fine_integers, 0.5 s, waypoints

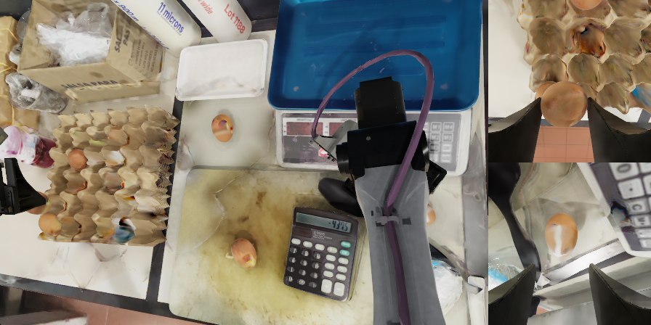R 371 -204 77, 1 0 -100, 81 -59 1, 52. L 341 494 165, 32 0 -95, 3 -100 1, 45. Camera 290 -200 744, 19 38 -90, 8 -92 -37
37109,-20377,7659,27978,14226,129,5240,34058,49405,16511,30957,480,5118,4519

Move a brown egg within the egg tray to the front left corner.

37101,-20376,7674,27975,14187,214,5211,34282,51631,15422,31017,361,5531,3162
